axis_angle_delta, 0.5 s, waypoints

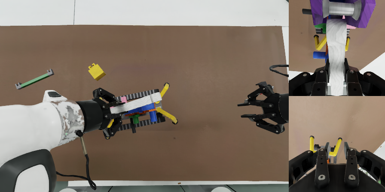R 470 -329 263, -3 33 -94, -97 -24 -6, 35. L 477 67 283, 16 -52 -84, 96 28 1, 25. Camera 462 0 748, 11 0 -99, 0 -100 0

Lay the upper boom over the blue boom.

right position: 0.0 0.0 0.0; rotation: -0.14 -0.73 -0.67 0.3
left position: -0.9 1.3 0.1; rotation: 0.04 -0.04 -1.00 6.0; gripper: 0.0
